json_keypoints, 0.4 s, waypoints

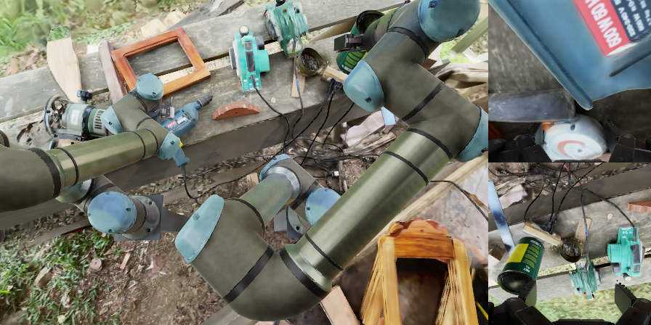R 379 -360 426, 49 1 -87, -2 100 0, 88. L 345 300 16, -1 35 -94, -100 -2 0, 70. Camera -73 -66 1007, 26 -1 -96, -2 -100 1
{"right": {"points": [319.3, -361.1, 530.2, 379.7, -414.2, 426.1, 377.8, -306.6, 425.8]}, "left": {"points": [346.4, 259.0, 129.1, 299.9, 299.5, 16.7, 390.0, 301.4, 16.3]}}

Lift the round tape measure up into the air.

{"left": {"points": [349.2, 256.7, 141.4, 323.2, 297.6, 28.9, 373.0, 298.6, 28.8]}}
